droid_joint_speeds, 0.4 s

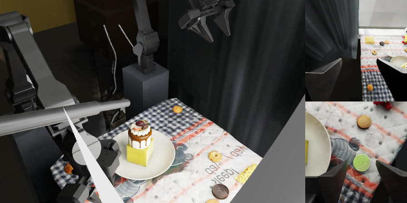R joints -1 113 75 -31 -12 -29, 439 -224 39, 35 20 -91, 51 -86 0, 56. L joints -1 71 73 -44 1 -1, 355 243 277, 74 -2 -67, -1 -100 2, 70. Camera 847 -410 637, -62 51 -60, 64 77 0

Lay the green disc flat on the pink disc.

[0.00, 0.07, -0.08, 0.15, 0.00, 0.00, 0.35, 0.00, 0.00, 0.00, 0.00, 0.00, 0.00, 0.18]
